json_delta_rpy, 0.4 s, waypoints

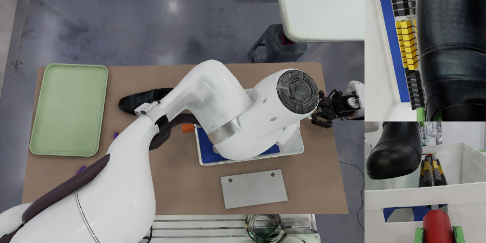R 513 -424 100, -10 100 -1, 100 10 -1, 29. L 460 -162 209, 12 3 -99, -99 -8 -13, 4. Camera 305 3 847, 23 -1 -97, -2 -100 0

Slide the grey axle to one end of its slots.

{"right": {"position": {"x": 3.8, "y": -0.4, "z": 3.7}, "rotation": {"roll": 0.8, "pitch": 0.1, "yaw": 0.1}, "grip": 0.00}, "left": {"position": {"x": -17.3, "y": -0.7, "z": 3.1}, "rotation": {"roll": -0.7, "pitch": 0.0, "yaw": 0.5}, "grip": 0.00}}
